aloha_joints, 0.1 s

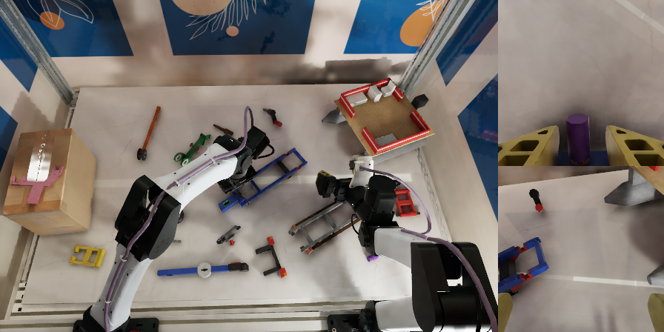R joints -1 88 23 40 -14 6, 383 -265 84, 88 24 -41, 17 -96 -20, 93. L joints -40 135 110 -58 -12 -70, 395 24 22, 23 9 -97, 53 -85 5, 31. Camera -37 -10 905, 48 -1 -88, -2 -100 0
[-0.690, 2.357, 1.923, -1.009, -0.213, -1.218, 0.33, -0.016, 1.533, 0.410, 0.694, -0.253, 0.099, 1.00]

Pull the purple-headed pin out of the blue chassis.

[-0.676, 2.361, 1.904, -0.970, -0.218, -1.204, 0.33, -0.016, 1.533, 0.409, 0.694, -0.253, 0.099, 1.00]
